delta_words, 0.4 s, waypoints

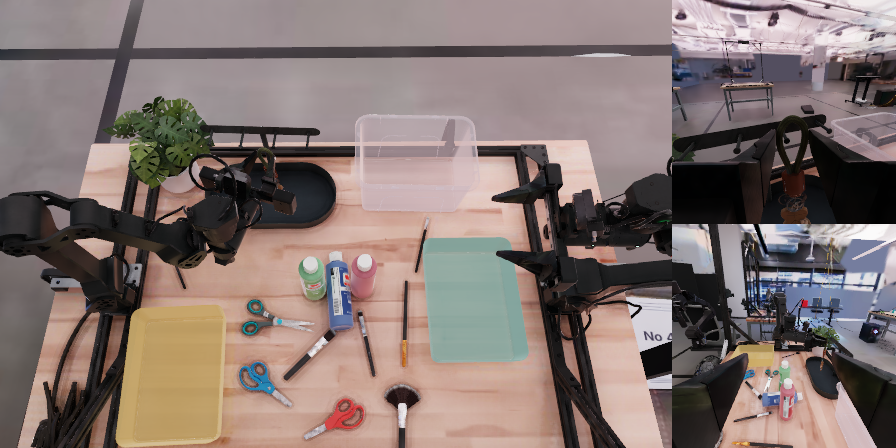R 231 658 302, -100 4 4, 4 -4 100, 80. L -148 804 510, 32 1 95, 95 1 -32, 32. Camera 1023, -1 91 42, 100 1 0

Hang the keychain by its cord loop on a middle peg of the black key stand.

R right 0 tipaway 0 L right 8 down 30 away 34 tipaway 0 close 32
